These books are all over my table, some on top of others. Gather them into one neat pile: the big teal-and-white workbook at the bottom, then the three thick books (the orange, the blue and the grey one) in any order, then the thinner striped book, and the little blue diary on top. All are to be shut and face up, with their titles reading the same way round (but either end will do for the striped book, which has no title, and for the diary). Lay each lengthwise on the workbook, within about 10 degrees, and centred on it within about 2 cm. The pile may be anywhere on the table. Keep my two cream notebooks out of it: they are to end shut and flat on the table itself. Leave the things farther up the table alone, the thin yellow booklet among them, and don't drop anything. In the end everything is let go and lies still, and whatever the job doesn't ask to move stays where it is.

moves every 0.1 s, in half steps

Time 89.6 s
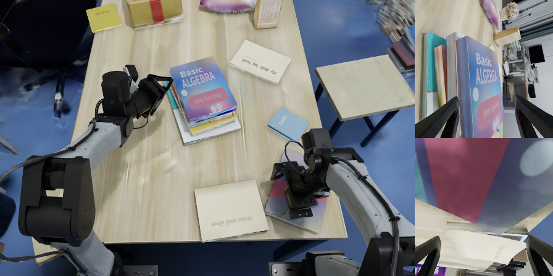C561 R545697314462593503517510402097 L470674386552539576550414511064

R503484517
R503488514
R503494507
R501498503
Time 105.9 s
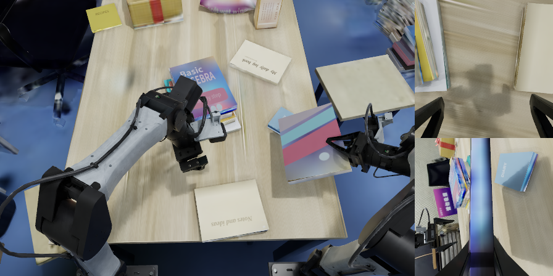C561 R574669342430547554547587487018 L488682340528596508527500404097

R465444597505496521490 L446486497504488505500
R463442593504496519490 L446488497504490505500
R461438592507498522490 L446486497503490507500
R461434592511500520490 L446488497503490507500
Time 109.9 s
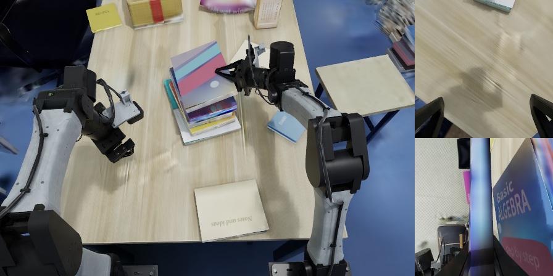C561 R504665396408520535521598502018 L439671344517595525563509423097

R492460509515496503490 L494488501
R492474502511496502490 L496496499
R494488498505496503490
R495492497
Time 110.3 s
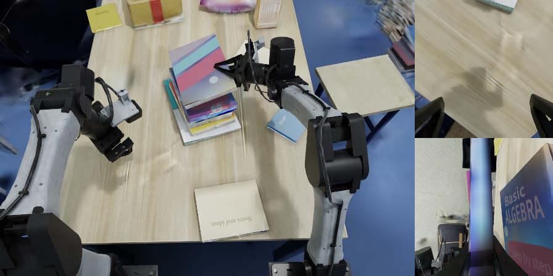C561 R503661396408517535520598507018 L438670344516595525564510424097

R498494499
hold
hold
hold
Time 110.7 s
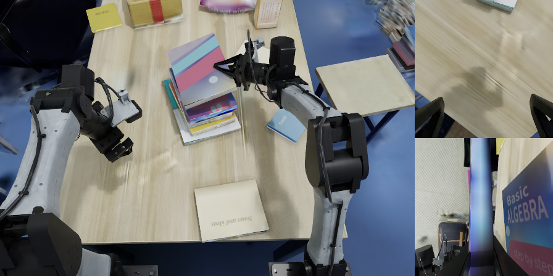C561 R503661396407516534520598508018 L438670344516596525564510424097

hold
hold
hold
R491522499500498500490
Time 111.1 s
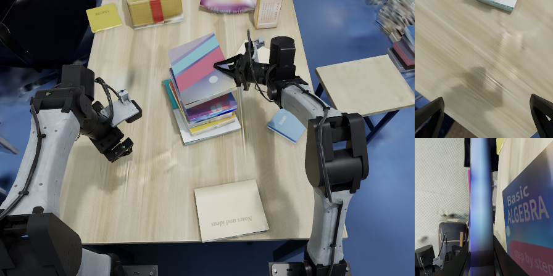C561 R503661396407516534520598508018 L438670344516596525564510424097

R482540495500494500490
R483560493497494498490
R488572492494496498490
R496564492
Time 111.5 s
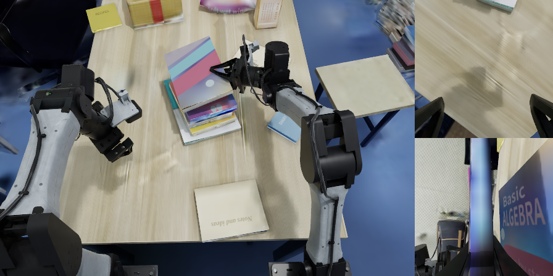C561 R500666397406514532519598511018 L438670344516596525564510424097

R502560489494500498490
R505552486491500496535
R505546486489500498535
R505542486491500496525
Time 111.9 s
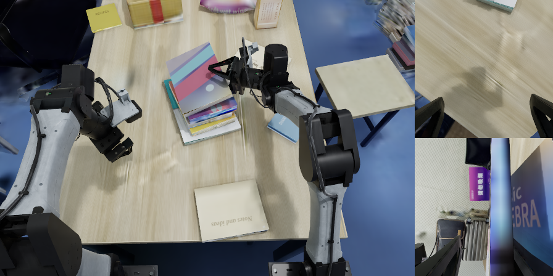C561 R500667397406513531518598513051 L438670344516596525564510424097

R505542489491500496500
R505544489489502495500
R505542489491502496500
R505542489491502496500
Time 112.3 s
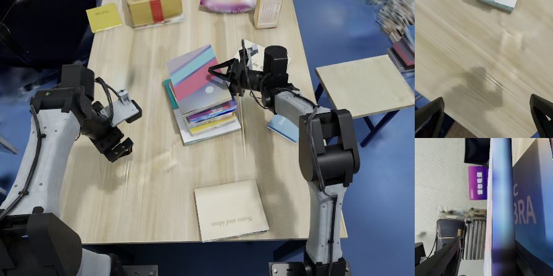C561 R500669396406514531518598511052 L438670344516596525564510424097

R505526493498502482500
R501510498508502467500
R504496505524502458500
R507496512534502453500
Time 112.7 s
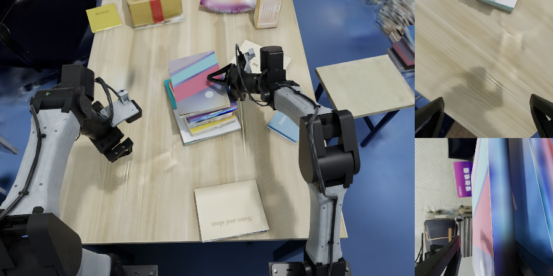C561 R500674394408527528530595505052 L438670344516596525564510424097

R524488521532504464500
R542484531529506476500
R562484537520506485500
R581484545515510489500
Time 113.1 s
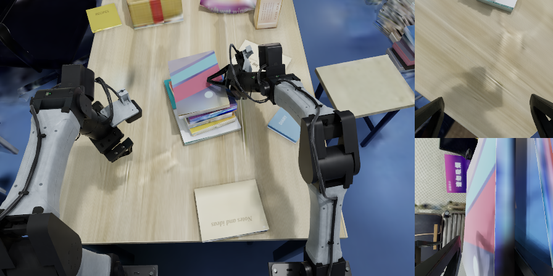C561 R502675393411536527541590514052 L438670344516596525564510424097

R585468549514510493500
R572456544513508495500
R540432530511502498500
R521424519510498500500
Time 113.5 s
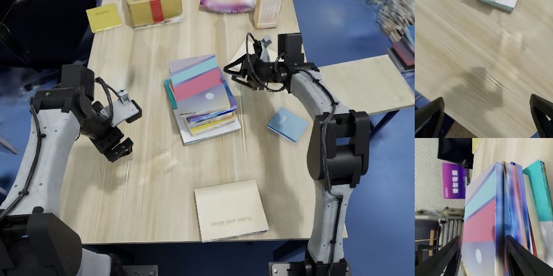C561 R512669398413538532544588514052 L438670344516596525564510424097

R528446505518494491540
R542474495528492480540
R559500485535488470524
R567504480541486465507
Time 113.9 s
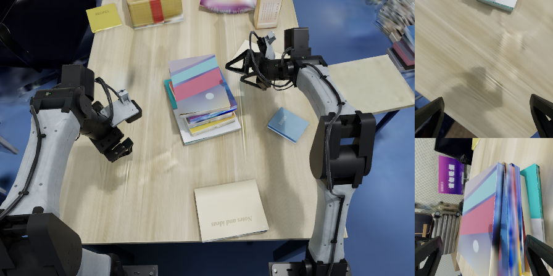C561 R517669396415543530550584523096 L438670344516596525564510424097

R571508474543484462500
R573510467544484460500
R574512466545482458500
R574516466544480457500
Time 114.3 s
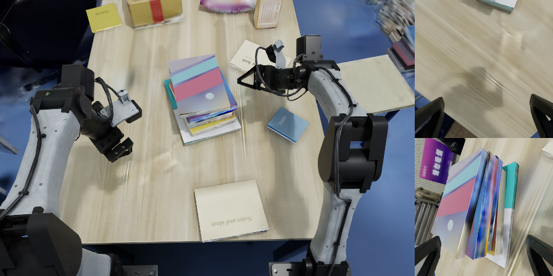C561 R527676390420552530560569541097 L438670344516596525564510424097

R576520467541480458500
R577522465541480458500
R578524464539478457500
R576522463538478455500
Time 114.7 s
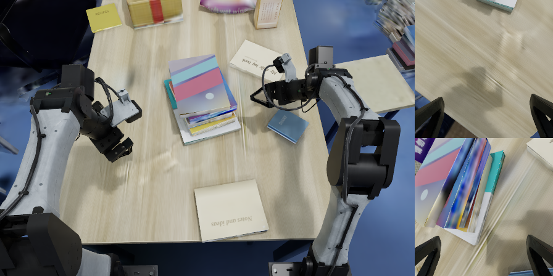C561 R538683384427561530566549557097 L438670344516595525564510424097

R575522464537478457500
R575524464535478456500
R573522467531478458500
R567516473529480461500
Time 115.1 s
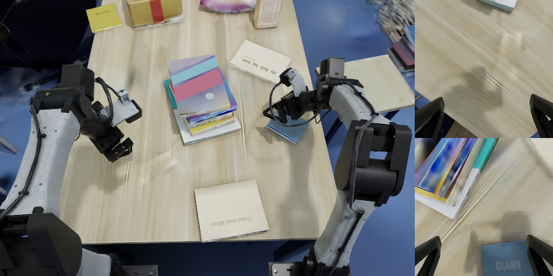C561 R548691378436570531565529570097 L438670344516595525564510424097

R556510478527482468500
R540498484521488476500
R535494488516492480500
R532492488515494481500
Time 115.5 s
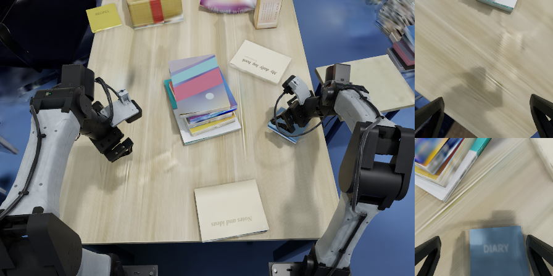C561 R553694376440574532562516577097 L438670344516595525564510424097

R534494489514496483500
R531494490513496485500
R530492491510496485500
R528492490510498485500
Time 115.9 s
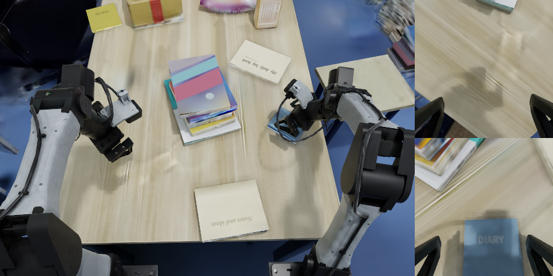C561 R556696374443575533559510580097 L438670344516595525564510424097

R528490490509498487500
R527490489509498487500
R523488494508500491500
R518486495507502493500
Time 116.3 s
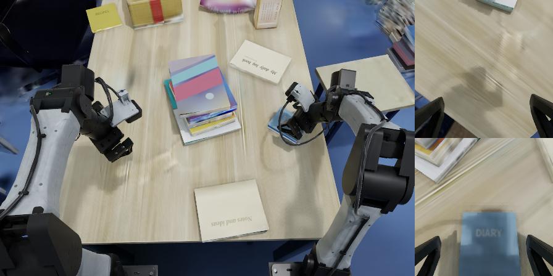C561 R558697373445577534558505582097 L438670344516595525564510424097

R514484497506504495500
R512482496503504495500
R512482496503504495500
R513480499503504495500
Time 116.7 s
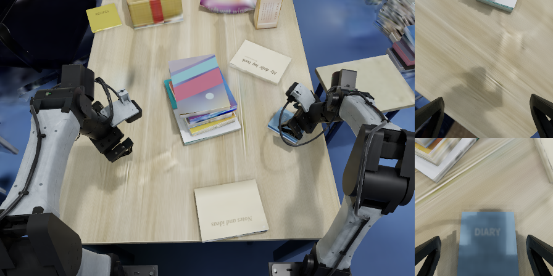C561 R559697373446577535558503582097 L438670344516595525564510424097

R511484498
R507492497
R502500497
R501504496
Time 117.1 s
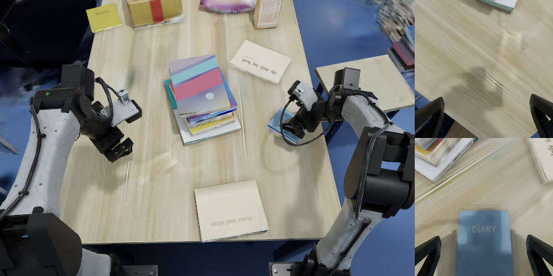C561 R560695374448577537559501581097 L438670344516595525564510424097

R499504497
hold
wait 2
R502526501
R505550503
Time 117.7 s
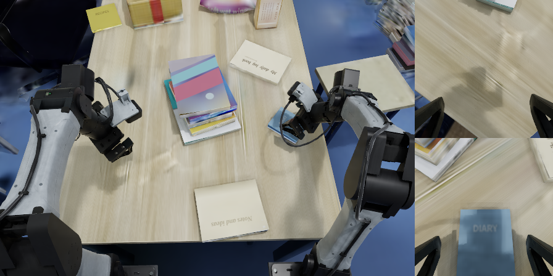C561 R560696373448577537559501581097 L438670344516595525564510424097

R505570503
R503584502
R499586497492500504500
R498578496491500503500
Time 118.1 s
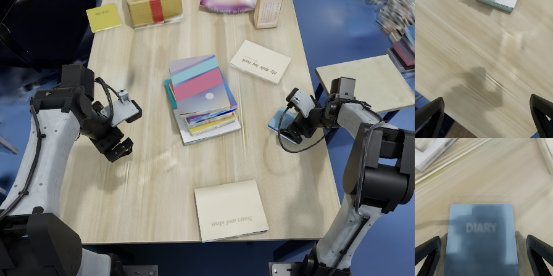C561 R561704374449577538559500581097 L438670344516595525564510424097

R498554496493500503500
R498540499
R498530499496500502460
R498526499496500502460
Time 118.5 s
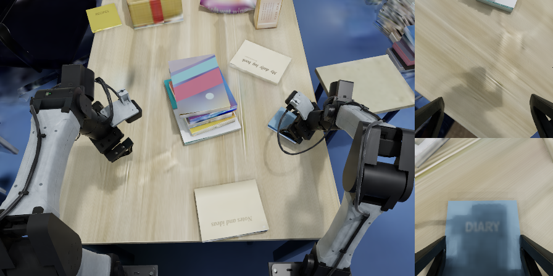C561 R561706374449577538559500581081 L438670344516595525564510424097

R498524499494500501460
R498520499494500501460
R498520499496500502460
R498522499
R498510499
R498498499
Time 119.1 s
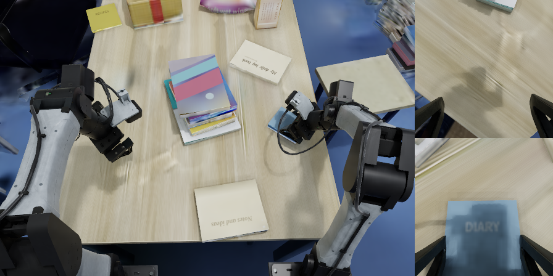C561 R561706374449577538559500581081 L438670344516595525564510424097

R498470499
R499440502
R486420517500506500490
R475404541508510498490
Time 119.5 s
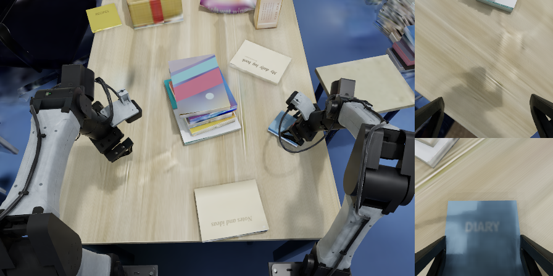C561 R560704369448579532560508580081 L438670344516595525564510424097

R460398555510516500490
R442400553507516500490
R436408551503518502490
R437412549503520502490
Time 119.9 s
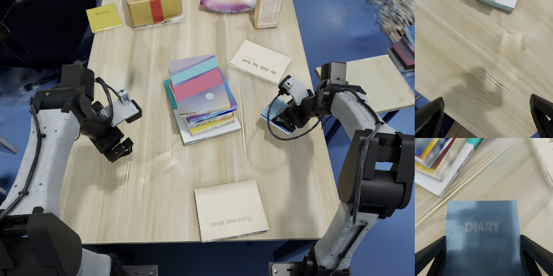C561 R552691375451580535566507575081 L438670344516595525564510424097

R439412550506522502490
R439410550506524502490
R436408551508524503490
R435408550508524503490
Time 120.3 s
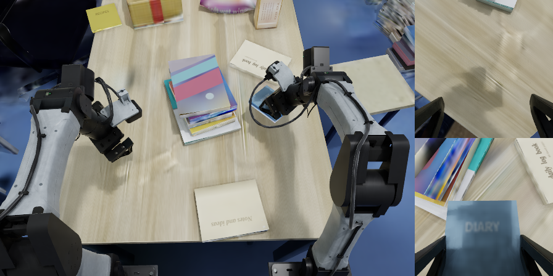C561 R542682380455581539572507569081 L438670344516595525564510424097

R432416546507526505490
R430422546507526505490
R426432544505526503490
R424444545505526503490
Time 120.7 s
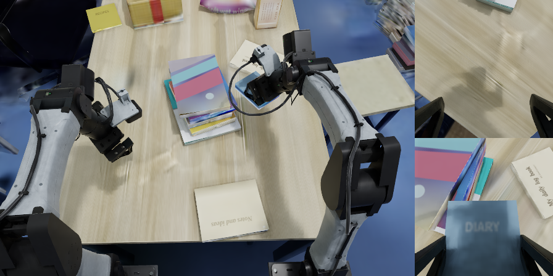C561 R530671385459579545579506561081 L438670344516595525564510424097

R421464545503526502490
R420484542500526500490
R418496539498528499490
R418496539501528498490
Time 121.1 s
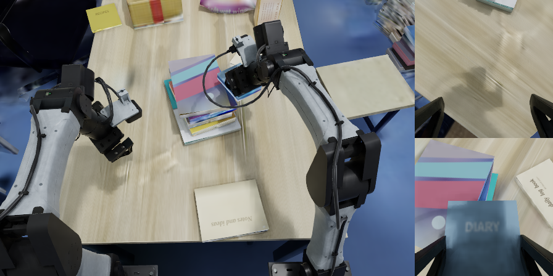C561 R517667388463580548584506554081 L438670344516595525564510424097

R416496537506528499490
R416496537508528498490
R420502535508528498490
R431506533507526500490
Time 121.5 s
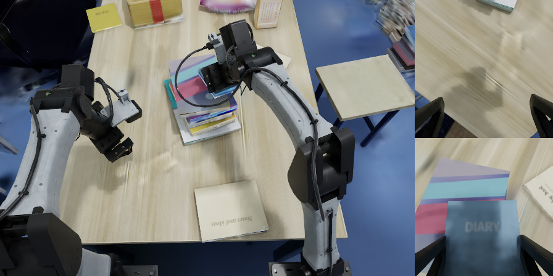C561 R503667391469579553589504546081 L438670344516595525564510424097

R444508529506524499490
R466506525506518499490
R470504526507516500490
R471504524507514500490
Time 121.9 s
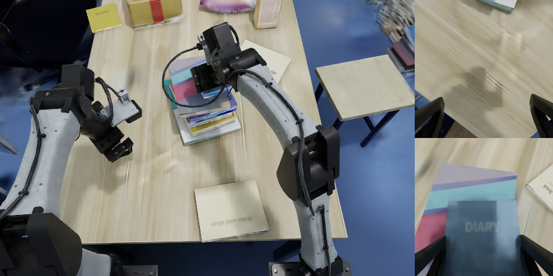C561 R498669392473579555592503540081 L438670344516595525564510424097

R467504524506512502490
R465506520506510502490
R466508518506508502490
R468506519504508501490
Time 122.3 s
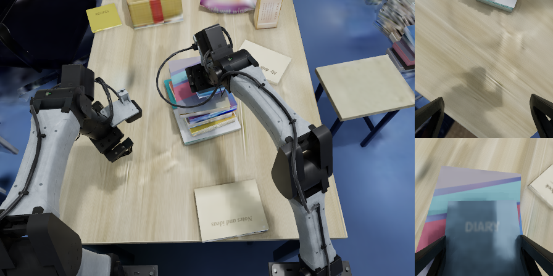C561 R495670393476579556593503536081 L438670344516595525564510424097

R468504519506508502490
R468504519507508500490
R474504516507506500490
R479502517507504500490
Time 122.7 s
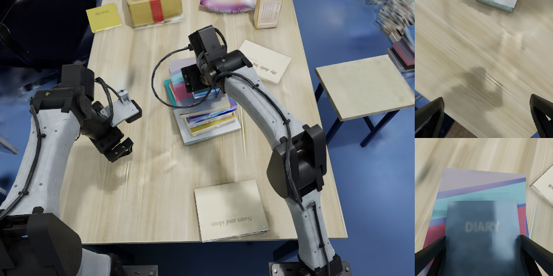C561 R492671393477579557594503534081 L438670344516595525564510424097

R483500518506504502490
R485500519506504502490
R483500518506502502490
R483500518506502502490
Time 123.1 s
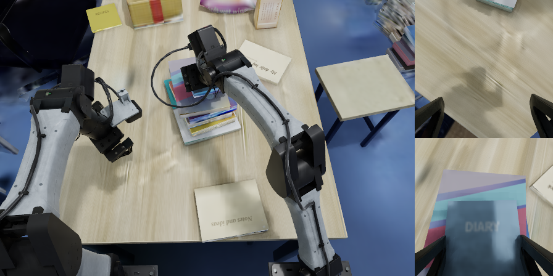C561 R492671394477578558594503533081 L438670344516595525564510424097

R487502513
R490500508
R495496504
R498494503
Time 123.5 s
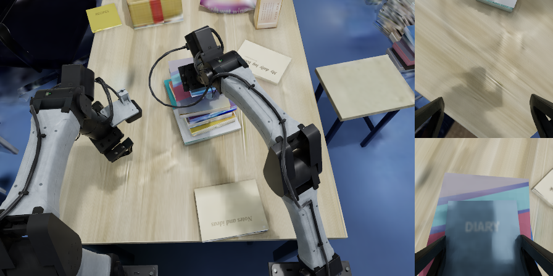C561 R490671395477578559594503533081 L438670344516595525564510424097

R499496502
hold
hold
hold
R506518477
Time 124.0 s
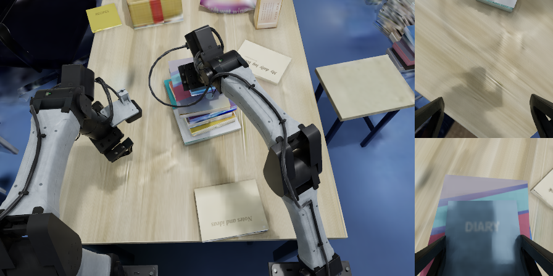C561 R490671396477576560595503532081 L438670344516595525564510424097

R514536454
R520548446493500495490
R518520459
R514520473494500498490
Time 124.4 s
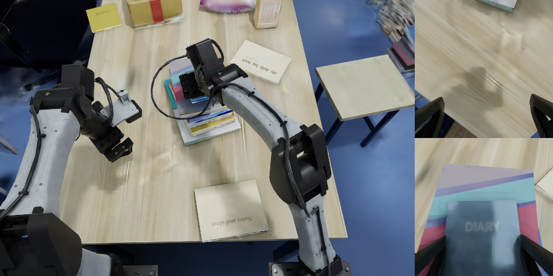C561 R491676393477575561594503533081 L438670344516595525564510424097

R513524477494500498490
R513524477492500497518
R513522477491500496518
R513522477491500496515
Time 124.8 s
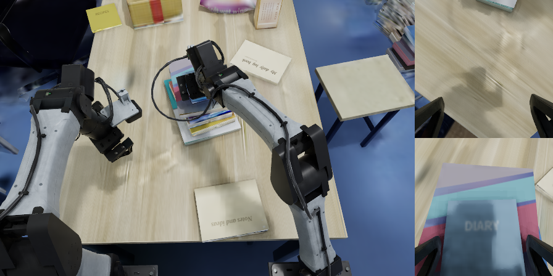C561 R491676393477575562595503532097 L438670344516595525564510424097

R512518479492500497500
R512518479492500497500
R508508484
R505478489
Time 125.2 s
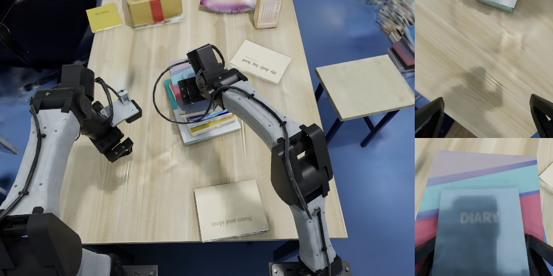C561 R492679391478577560595502532097 L438670344516595525564510424097

R504464491
R503438492
R498412496505498503500
R498388489510498507500
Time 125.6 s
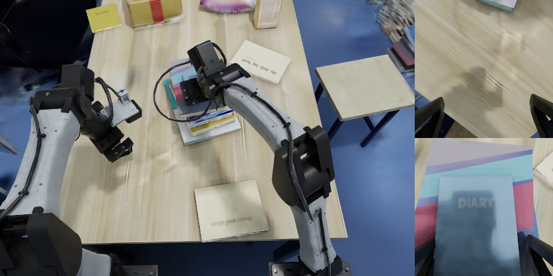C561 R494676387481581555595501532097 L438670344516595525564510424097

R498374482513498509500
R504380466513498509500
R504384462513500509500
R508404460510500507500
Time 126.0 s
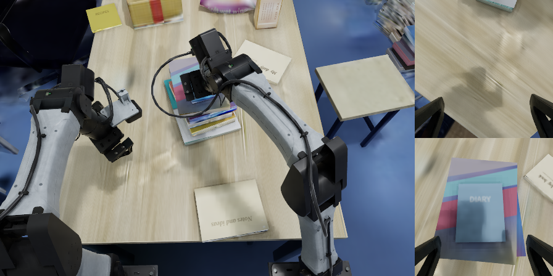C561 R495663382479580556595502533097 L438670344516595525564510424097

R509428462508500506500
R506454480507500505500
R505480489
R502498497
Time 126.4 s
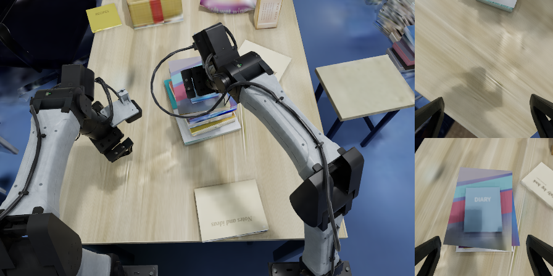C561 R496653377476577560594503533097 L438670344516595525564510424097

R501506498
hold
hold
hold
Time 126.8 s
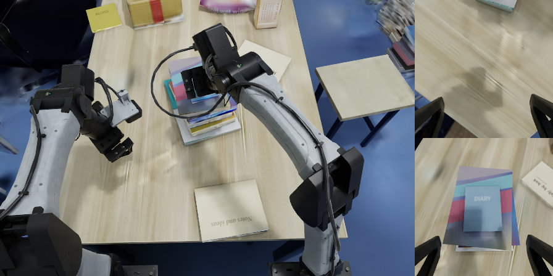C561 R496653377477577559594503533097 L438670344516595525564510424097

hold
hold
hold
hold
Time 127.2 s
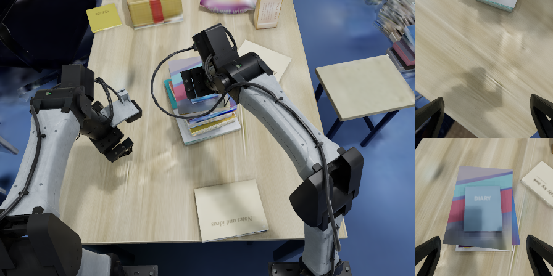C561 R496653377477577559594503533097 L438670344516595525564510424097

hold
hold
hold
hold
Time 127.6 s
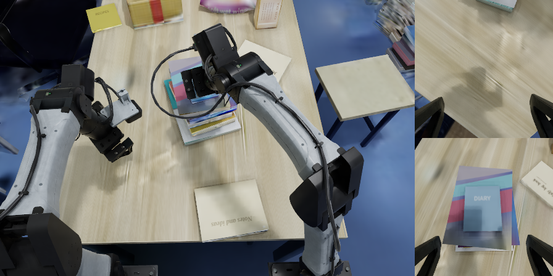C561 R496653377477577559594503533097 L438670344516595525564510424097

done
